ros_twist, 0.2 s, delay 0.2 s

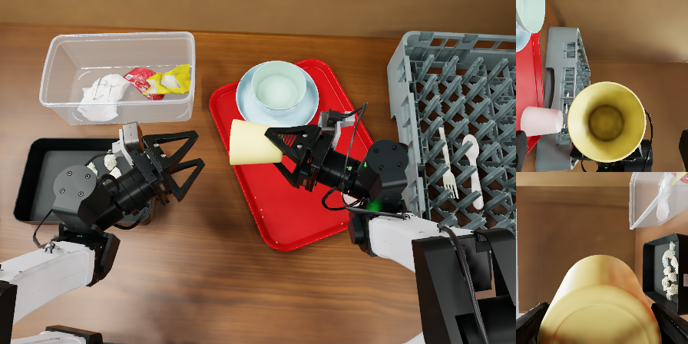R 349 -36 205, 38 92 -1, 0 -1 -100, 64. L 328 93 204, 64 -77 -2, 0 -2 100, 95. Camera 27 -31 817, 40 2 -91, 5 -100 0

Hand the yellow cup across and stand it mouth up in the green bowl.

right_twist: {linear: {x: 0.001, y: -0.001, z: -0.001}, angular: {x: 0.00, y: 0.02, z: 0.00}}
right_gripper: {position: 0.058}
left_twist: {linear: {x: 0.000, y: 0.000, z: 0.000}, angular: {x: 0.00, y: 0.01, z: 0.00}}
left_gripper: {position: 0.096}
